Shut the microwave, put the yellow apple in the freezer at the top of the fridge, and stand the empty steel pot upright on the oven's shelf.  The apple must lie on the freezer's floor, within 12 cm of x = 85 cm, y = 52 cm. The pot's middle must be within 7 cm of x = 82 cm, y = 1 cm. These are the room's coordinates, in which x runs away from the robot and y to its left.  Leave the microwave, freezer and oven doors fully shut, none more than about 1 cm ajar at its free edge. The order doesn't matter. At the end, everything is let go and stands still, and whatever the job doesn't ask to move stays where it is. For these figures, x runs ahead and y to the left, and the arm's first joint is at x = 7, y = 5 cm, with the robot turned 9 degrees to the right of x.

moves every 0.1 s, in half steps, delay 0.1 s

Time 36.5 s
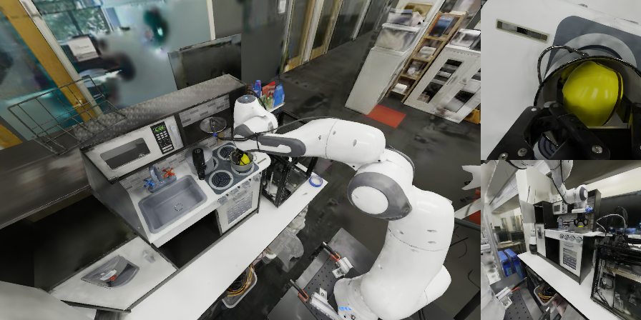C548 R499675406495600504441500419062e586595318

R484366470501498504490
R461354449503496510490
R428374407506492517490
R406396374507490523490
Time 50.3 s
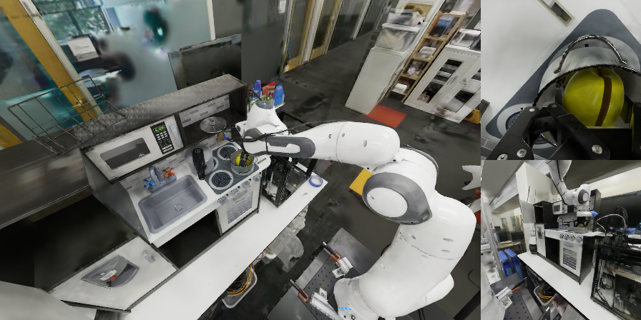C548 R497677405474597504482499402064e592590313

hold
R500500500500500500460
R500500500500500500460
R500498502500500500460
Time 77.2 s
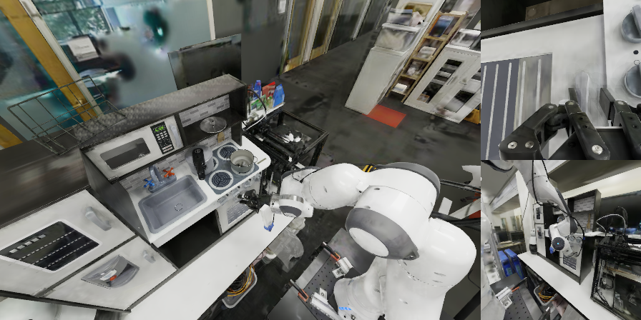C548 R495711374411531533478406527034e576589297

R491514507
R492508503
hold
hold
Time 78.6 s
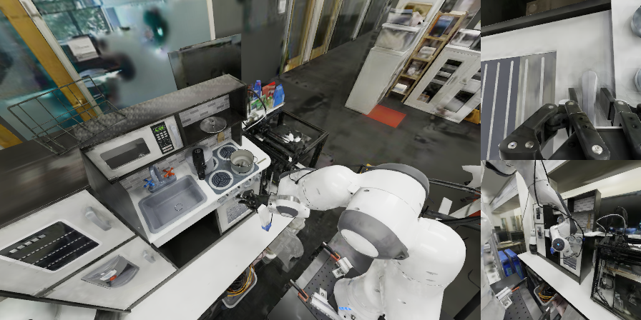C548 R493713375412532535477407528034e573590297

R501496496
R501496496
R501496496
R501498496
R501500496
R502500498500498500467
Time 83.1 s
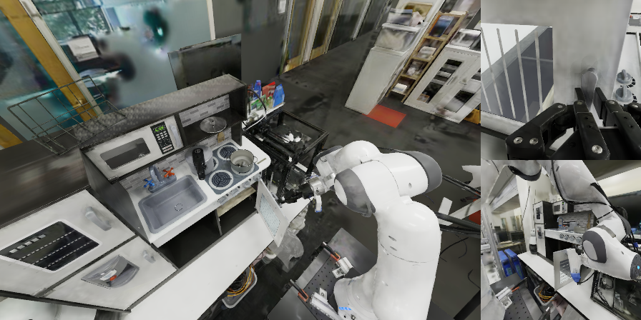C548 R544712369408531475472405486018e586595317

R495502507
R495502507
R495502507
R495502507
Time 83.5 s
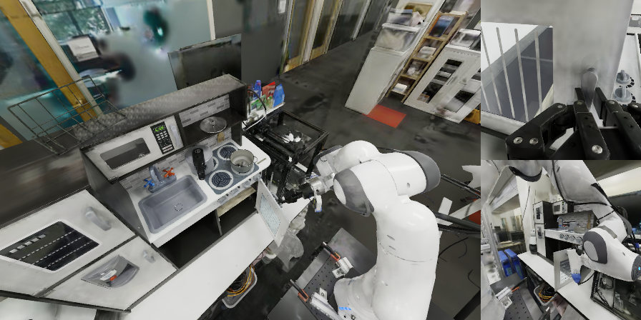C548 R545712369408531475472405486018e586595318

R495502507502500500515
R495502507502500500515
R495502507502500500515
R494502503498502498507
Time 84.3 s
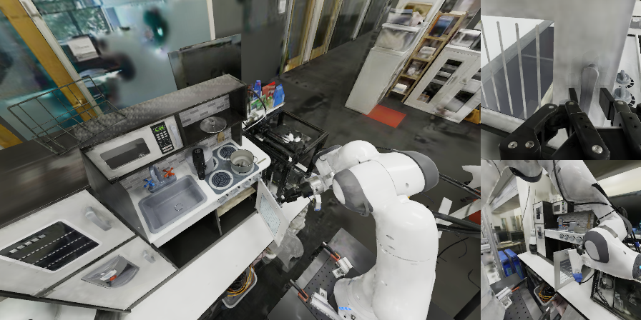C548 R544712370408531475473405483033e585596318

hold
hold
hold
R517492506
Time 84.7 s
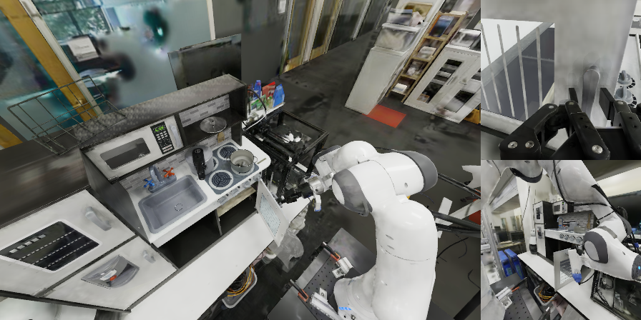C548 R544713370408531475472405485033e585596318

R536484511
R561460520510504497500
R580436523520506495500
R561410516535508489500
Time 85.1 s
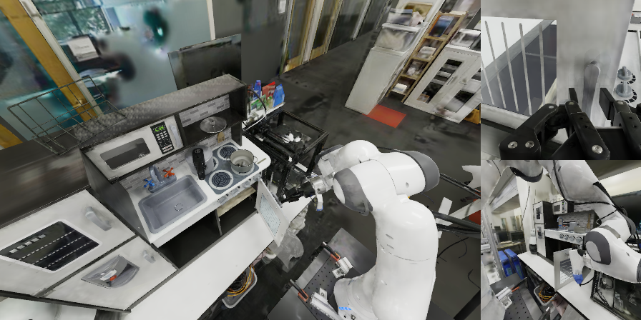C548 R548712372408532477471406485033e587594317

R533390505549510487500
R505382489555510486500
R486378476555508490500
R483378468555508492500
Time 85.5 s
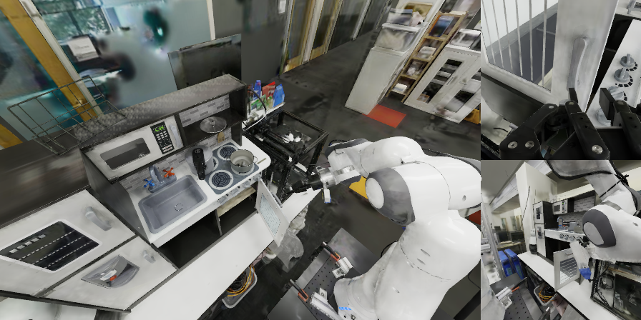C548 R554701378411545492460414468033e601584303

R488378469557510492500
R490370473563512489500
R488362475569512486500
R484354486574508482500
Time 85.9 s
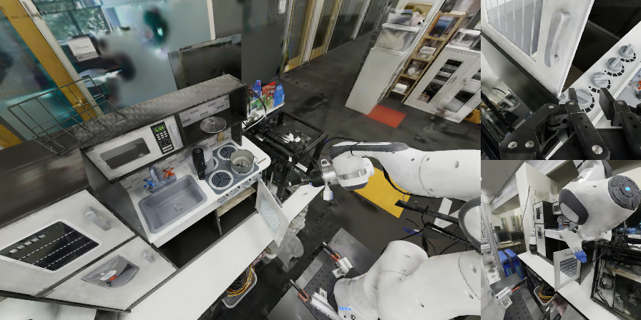C548 R550686378415551513450429451033e625578281

R481354497577504475500
R467366525570492464500
R450384549562482455500
R436416578543470446500
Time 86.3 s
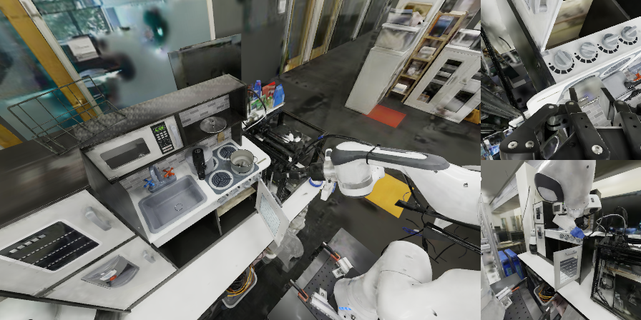C548 R545664379422553533441456432033e639581265

R425442601528466440500
R417466625513462434500
R408484638504460431500
R397496644506454439500
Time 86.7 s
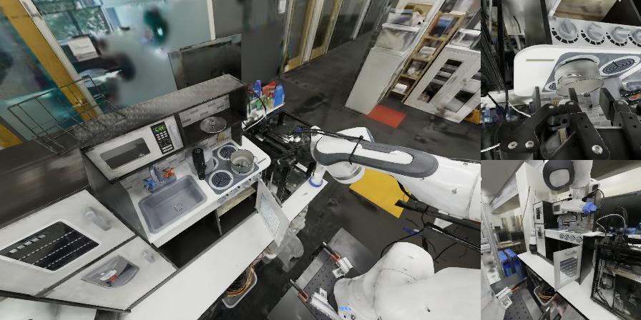C548 R534651388433567531446484417033e628578268

R389502645507448451500
R397512617511448476500
R412520591514450500500
R432522562514456516500
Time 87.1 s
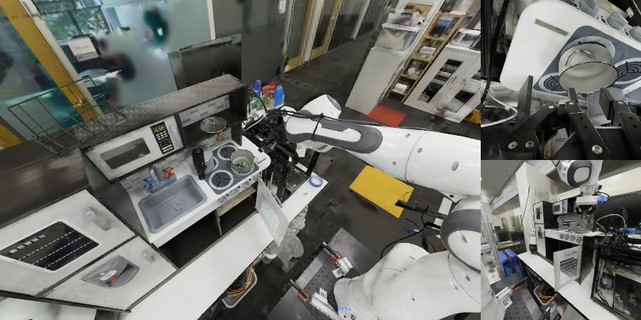C548 R518649403440578520463496407033e609577284

R447518542515460522500
R463508527513466520500
R473502520512472516500
R482498517509478509500
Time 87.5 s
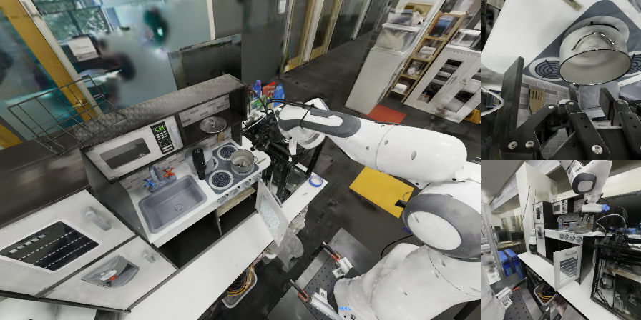C548 R510652408429569514478497402033e601579292

R490498514506484503500
R493498511506488501500
R497500510506490501500
R497502510504490499500
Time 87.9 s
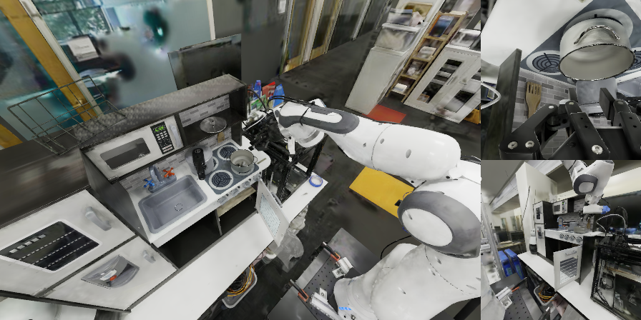C548 R508651409427567512482498402033e600580294

R499502510504490499500
R499502510504492499500
R499502508
R499502504
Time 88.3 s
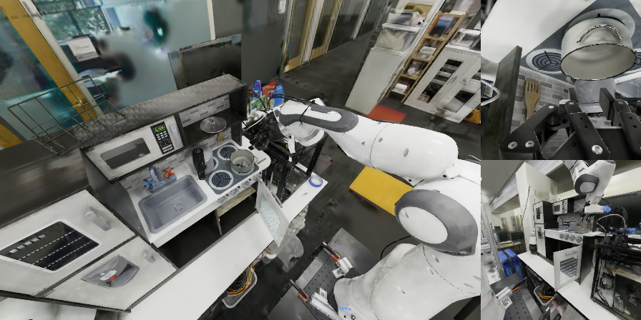C548 R508651409426567511485500401033e600580294

hold
hold
hold
hold
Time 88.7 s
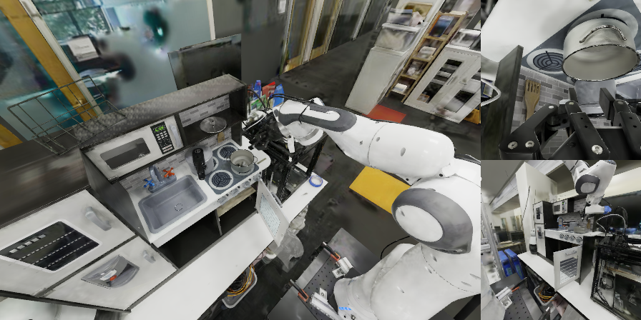C548 R508652410426567510486501401033e599580296

hold
R486514512501500506500
R471528526502500512500
R454546543502500516500
R443562556502500518500
R447570554502502516500
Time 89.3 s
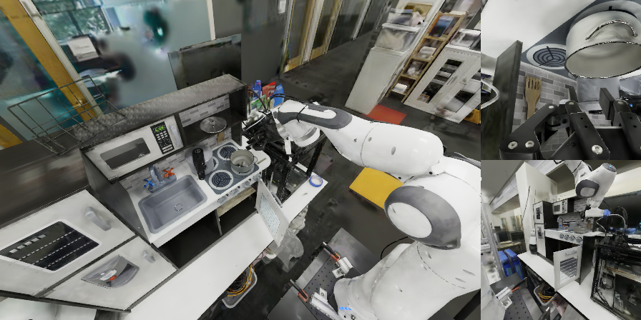C548 R504654413422561511487500401033e596582298

R452570545502500512500
R466562531503500506500
R474552520
R482542513
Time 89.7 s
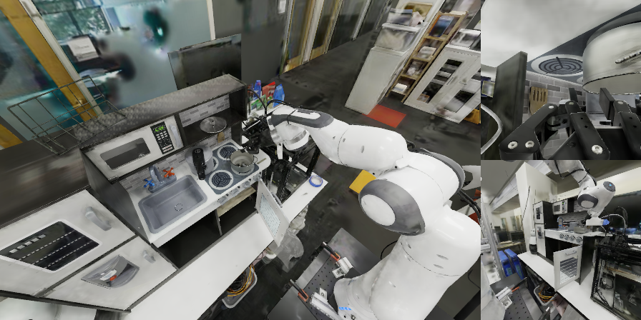C548 R498665418418556511487499401033e590587306

R487536508
R491524505
R495514505
R497506506
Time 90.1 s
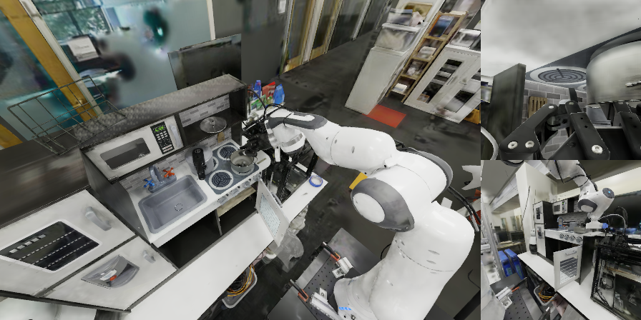C548 R496670419417556510488500401033e588589308

R497504506
R499504504
R499506504
R498506502
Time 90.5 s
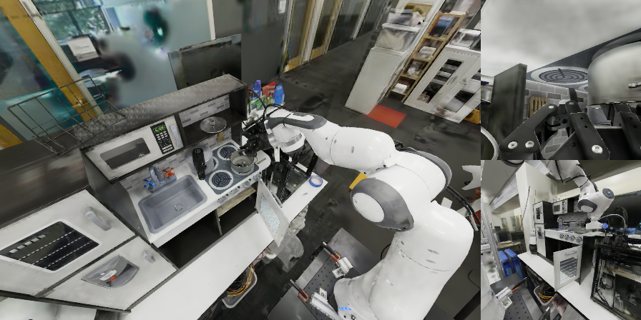C548 R496670419418556511487500401033e588589309

R500504500
hold
hold
hold
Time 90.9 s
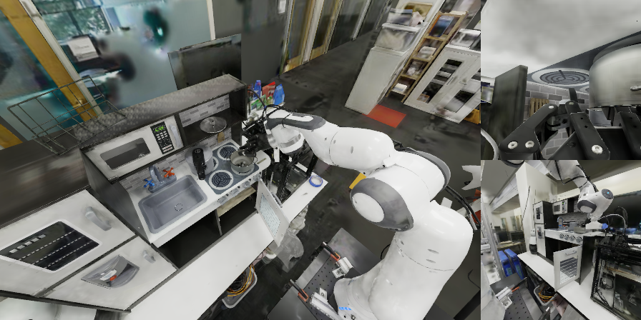C548 R496670419418556512486500401033e588589309

hold
R500500498500500500468
R500500498500500500468
R500500498500500500471
R502500500500500500480
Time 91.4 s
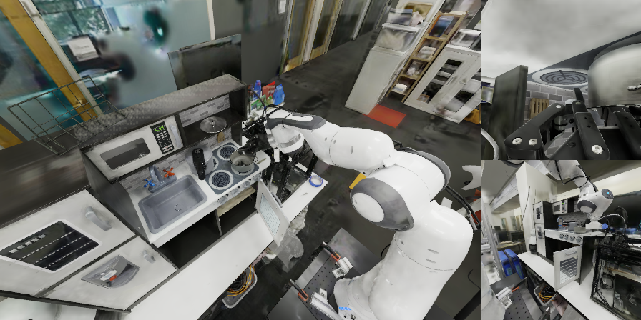C548 R496670419418556512486500401016e588589309

R502500500500500500489
R502500500500500500491
R502500500500500500491
R502500500500500500491
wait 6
R502480498
R502460498
R509432477498508498491
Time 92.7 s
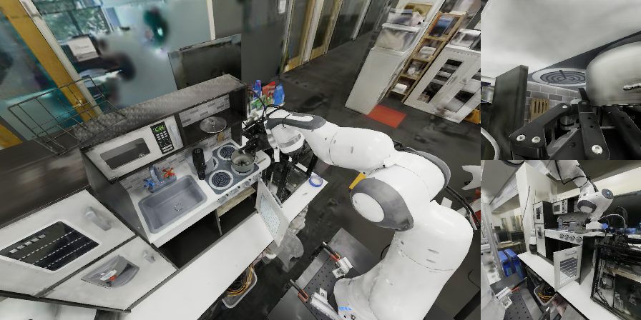C548 R496670419418556512486501401010e588588308

R518410453498516498491
R539418402495534495492
R554438353493546493492
R568458311491554491492
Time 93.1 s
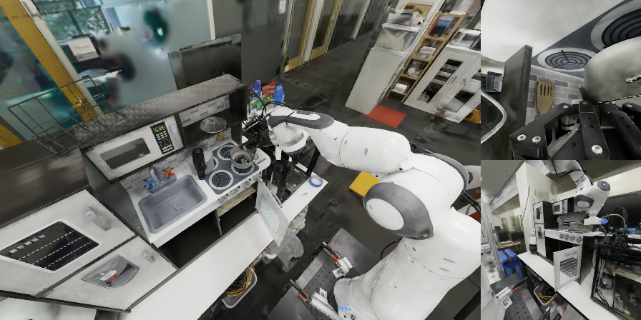C548 R498661417420556522475502403008e592584301

R577468289489556493492
R579472301489552495492
R577474326492546497492
R567480359494540499492
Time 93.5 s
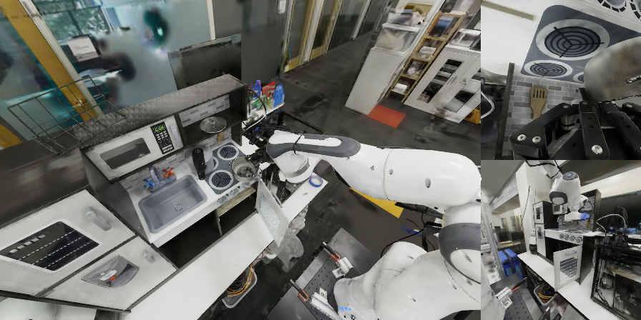C548 R504657395431560540451502413008e605577282

R557486387496536501492
R549498406496534501493
R543506419496534501493
R536518426496536501493
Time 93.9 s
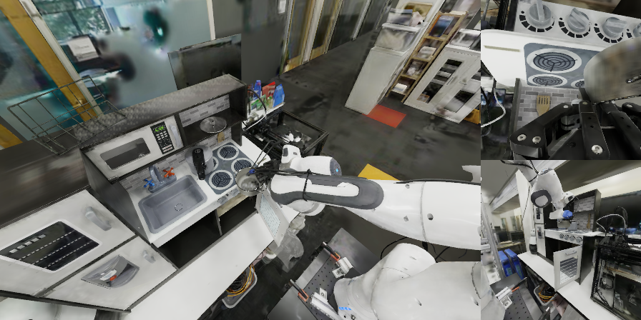C548 R512657375441562552434501425008e613576264

R531524431498538498493
R526538438498540498493
R524546442500542498493
R519560449500544498493
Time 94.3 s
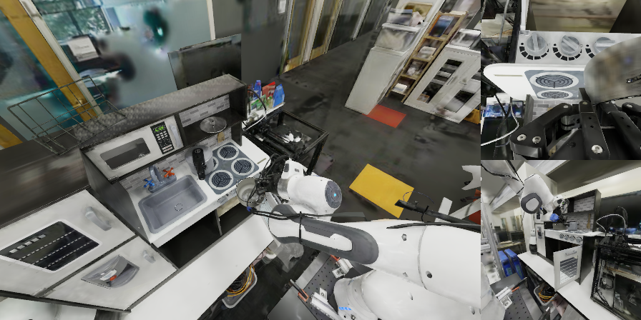C548 R515663365452565559422500437008e607580248

R516570453500546498493
R510588456500550498493
R508602458500554498493
R505622465506554499493
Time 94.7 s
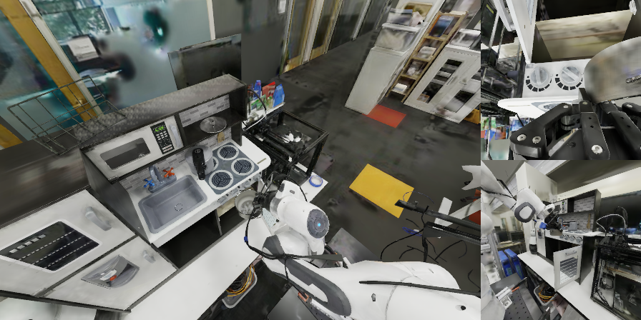C548 R515677356466567566411499455008e593590232

R504638471510554499493
R500652486516548502493
R490660499523540505493
R476654532525530507493
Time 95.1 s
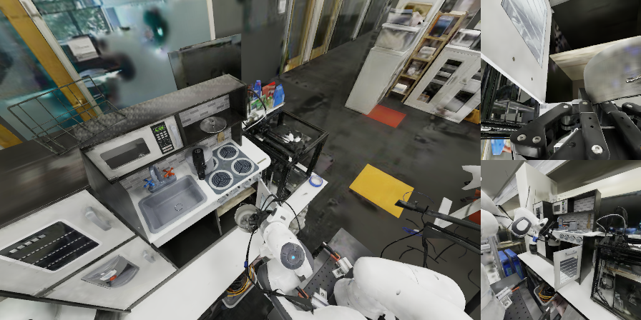C548 R517700349483566573403502476008e577610218

R461648556527524508493
R444616593523516509493e362668542
R430586619521512509493
R418552633516506510493
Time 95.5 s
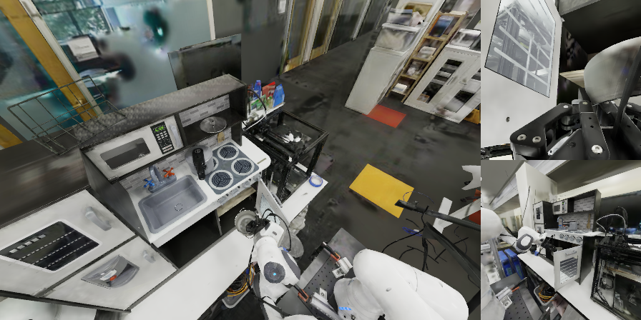C548 R517723355492558581401504488008e559632217

R410530638511502509493e392562622
R411518630507498509493
R412510619505496507493
R416508605505496507493
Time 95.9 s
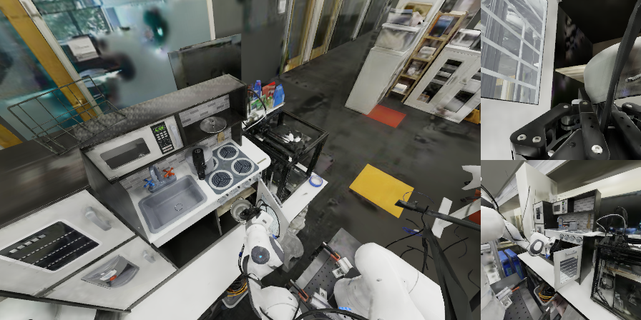C548 R510729375495553585400504492008e543644232

R416508595505494507493
R419510582505492505493
R424510575507492505493
R429506569505492503493
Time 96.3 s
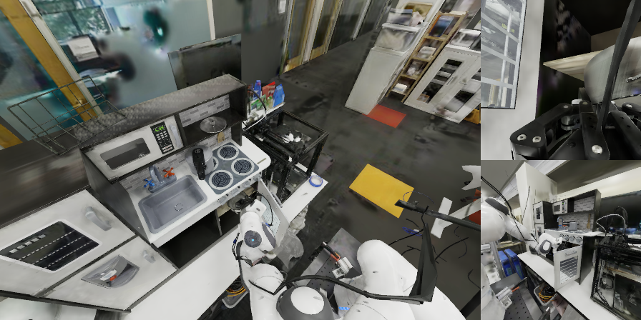C548 R504731390495552585400502493008e536647246

R432502562505492503493
R435498554505494503493
R436496547503494504493
R444494532503494504493
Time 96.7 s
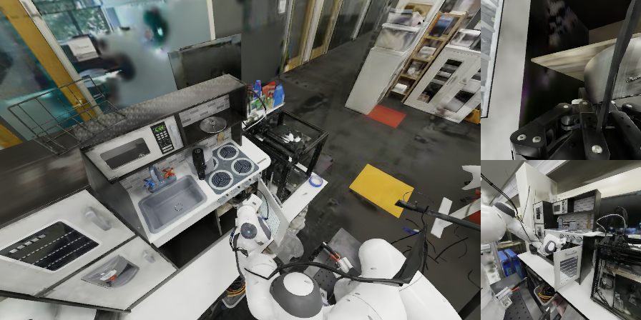C548 R500733399494551586400502492008e534651254

R450490519502494502493
R457488510
R460486506
R462486503
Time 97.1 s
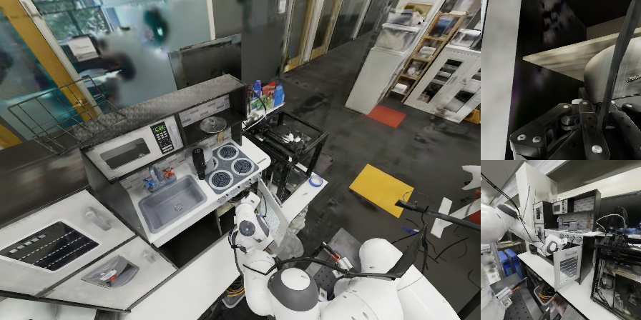C548 R499733402493550586400502491008e533653257

R464486503
R470488502
R480492503
R490498501
